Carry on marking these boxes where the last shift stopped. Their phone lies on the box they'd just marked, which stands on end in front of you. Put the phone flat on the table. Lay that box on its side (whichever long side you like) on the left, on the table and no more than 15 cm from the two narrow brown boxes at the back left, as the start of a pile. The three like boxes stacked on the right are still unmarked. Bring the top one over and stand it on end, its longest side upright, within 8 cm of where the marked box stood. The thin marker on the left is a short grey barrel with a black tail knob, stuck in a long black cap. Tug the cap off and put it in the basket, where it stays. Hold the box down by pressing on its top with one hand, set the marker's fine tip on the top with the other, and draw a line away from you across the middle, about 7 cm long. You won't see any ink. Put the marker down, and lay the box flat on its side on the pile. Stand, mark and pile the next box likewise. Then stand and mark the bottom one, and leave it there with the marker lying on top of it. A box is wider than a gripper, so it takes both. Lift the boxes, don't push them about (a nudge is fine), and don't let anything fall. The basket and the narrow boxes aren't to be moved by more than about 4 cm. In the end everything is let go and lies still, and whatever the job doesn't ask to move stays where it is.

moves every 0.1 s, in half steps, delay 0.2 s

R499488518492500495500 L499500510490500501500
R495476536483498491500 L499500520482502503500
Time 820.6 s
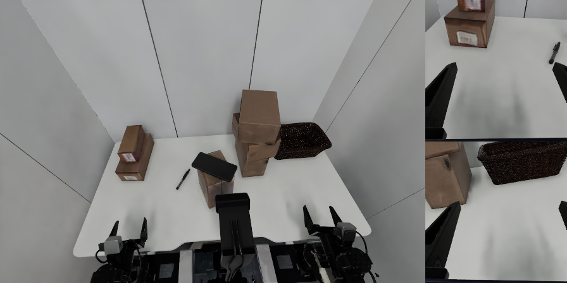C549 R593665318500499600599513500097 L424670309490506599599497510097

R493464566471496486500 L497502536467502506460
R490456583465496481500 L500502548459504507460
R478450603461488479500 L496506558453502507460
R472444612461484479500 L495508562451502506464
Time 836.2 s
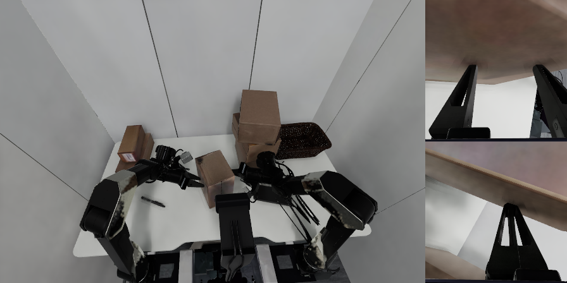C549 R514666357416538539458409499000 L487668344585553501533450420057

R478464476500488504500 L512464507506504496500
R480452478500488504500 L511452509508504495500
R478462478502488506500 L511460509508504495500
R478476478502488506500 L511476509508504495500
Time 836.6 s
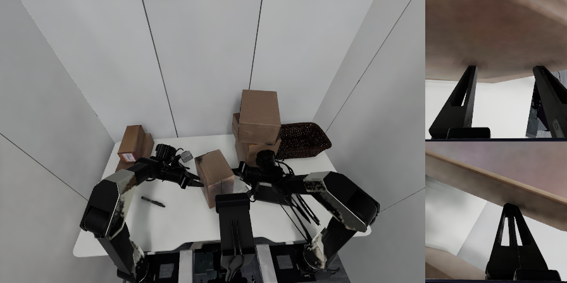C549 R514663357417539539457410500000 L487665344584554500533449421057

R478488476500488504500 L512486507508502497500
R478492476500488504500 L512490507506502496500
R478492476498488504500 L512488507508504497500
R478494476498488504500 L510488507508504495500
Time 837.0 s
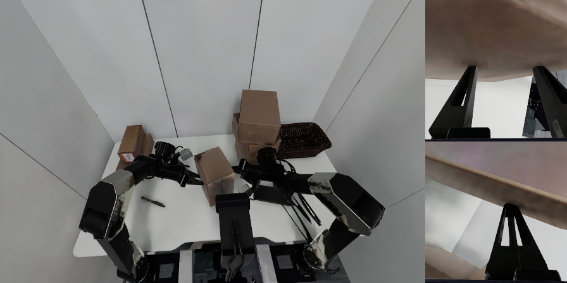C549 R513661357416538540458409499000 L488663344584554501533450420057

R478494476500486504500 L510488507506504494500
R478494476500486504500 L511488509506504494500
R472486476498488506500 L503482508514504499500
R464478475498488506500 L497476510520504501500
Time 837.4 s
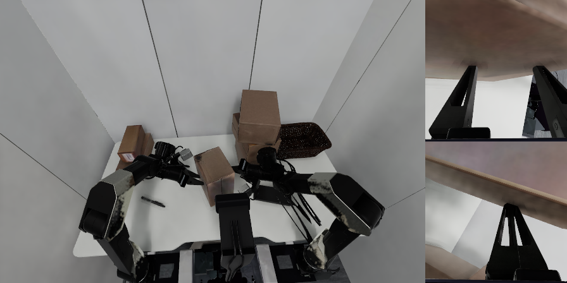C549 R513661357416538540458409499000 L487663344584554500533449420057

R442474474498488506500 L475468512537506511500
R426474474498488506500 L455464517553508518500
R415486478498488504500 L446464520559506520500
R415496482496488504500 L446468524559506520500
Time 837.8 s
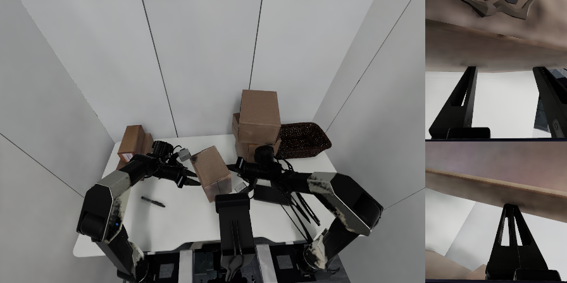C549 R507655357415535540461408498000 L481661344578562508533469411057

R413510487494488502500 L448478526559506520500
R410518493496488502500 L450486530559506518500
R408526501496490502500 L449494534561508519500
R408532503494490502500 L451496534561508519500
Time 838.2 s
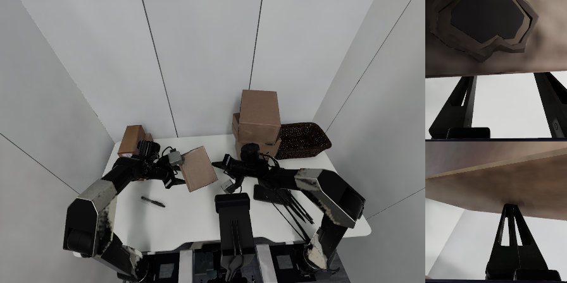C549 R494654359414534539462407497000 L468661350565569531533510406057

R407534509496490502500 L453502537559508516500
R405536511496490504500 L455506537557510516500
R407540513496490504500 L461514539553510514500
R411540515498490504500 L469520538549510514500
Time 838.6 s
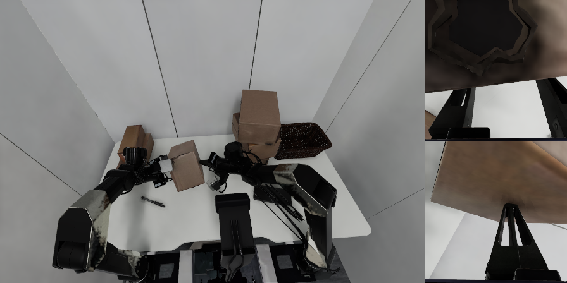C549 R480660367414534539463407499000 L452665360551562560526555421057

R417540514498488504500 L479526539543510511500
R419538510498488504500 L485530537535512509500
R425536504498488504500 L491534535532514506500
R428536501500488506500 L495538534530514504500
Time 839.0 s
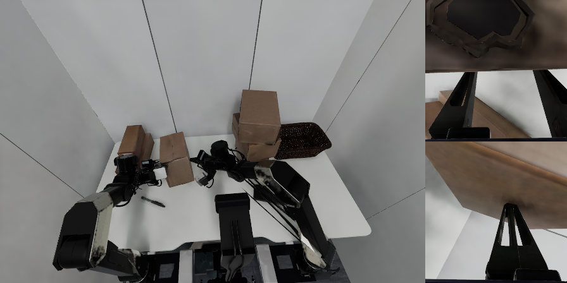C549 R469668376415534539463407500000 L441670369543548576519578440057

R434540493500488506500 L506546525522514502500
R441546486500486506500 L513554517516514501500
R452540472500486506500 L523550508508516501500
R459532465500486506500 L530544498502516498500
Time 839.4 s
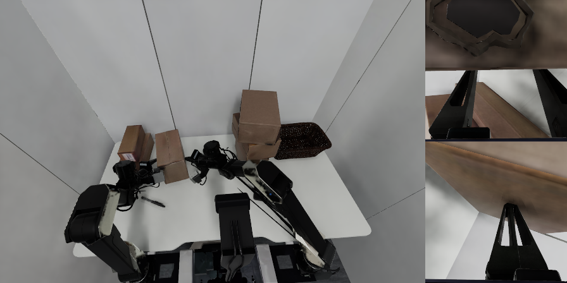C549 R464677382415534540463407500000 L436678375540539583515586452057

R463522459498486504500 L535530495500518496500
R465518457498486504500 L537522493500518496500
R467504457500486506500 L537510493500516494500
R465498455500486506500 L537504493500516496500
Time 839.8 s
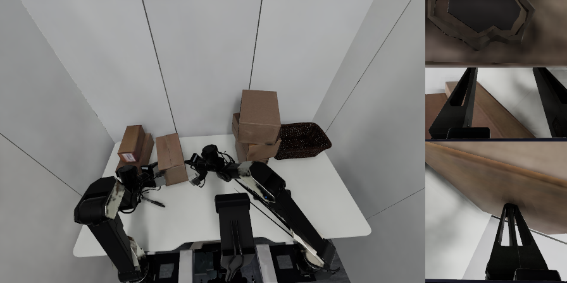C549 R463683383415535540462407501000 L435685375540538583514587453057

R465494455500486504500 L537502491500516496500
R465494455500486504500 L537500493500516496500
R465494455500486504500 L537502491498516496500
R465494455498486504500 L537500493498516494500
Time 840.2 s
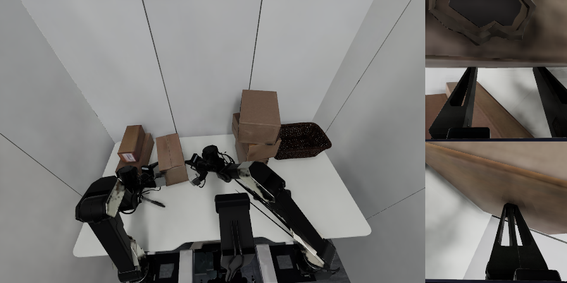C549 R463684383415534540463407501000 L435685375540538583514587454057

R465494455498486504500 L537500493500516496500
R465494455500486504500 L537500491500516496500
R494494475498498504500 L517496489498514496500
R525492494498510500500 L495494488498512498500
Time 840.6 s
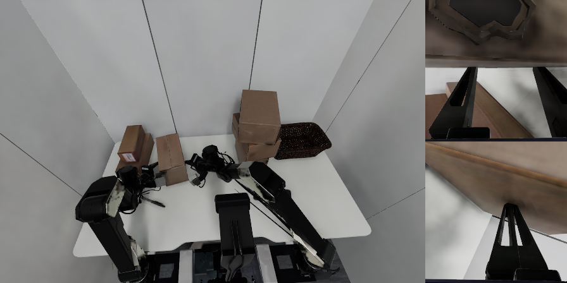C549 R464684383415534540463407501000 L435685375541538583514587453057

R537490491498508500500 L483490485498508500500
R545484491 L469486486
R570462479496506502500 L465460491512502501500
R593438467494510502500 L466438497520506501500
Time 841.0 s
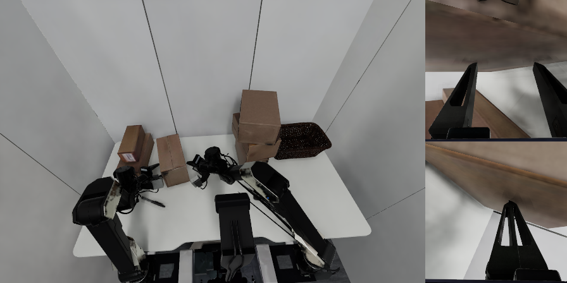C549 R470681379416534542464407503000 L434683372547538580512587452057

R604416452494510504500 L471402508534512505500
R606414444494510506500 L481374513544518505500
R614432444492512505500 L501368516547520510500
R620442445490512505500 L517376515545522513500
